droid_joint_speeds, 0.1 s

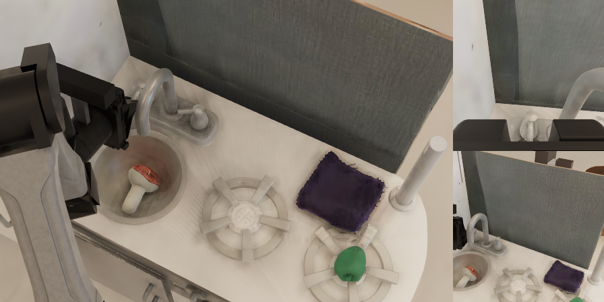R joints 43 139 37 80 40 9, 368 199 51, 96 1 -29, 4 -99 9, 11. Camera -4 -167 971, 37 20 -91, 47 -88 0

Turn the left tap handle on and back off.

[-0.01, -0.02, -0.01, -0.02, -0.03, 0.04, 0.84]
